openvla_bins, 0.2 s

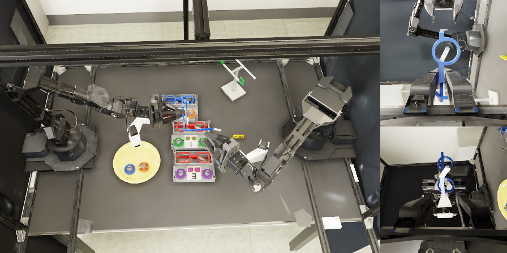R 56 35 1038, -64 -66 40, -4 54 84, 39. L -28 -41 1075, 100 9 -2, -3 52 85, 7. Camera 1175, 0 -52 -86

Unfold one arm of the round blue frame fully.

128 128 128 128 128 127 162 128 127 128 128 128 128 0
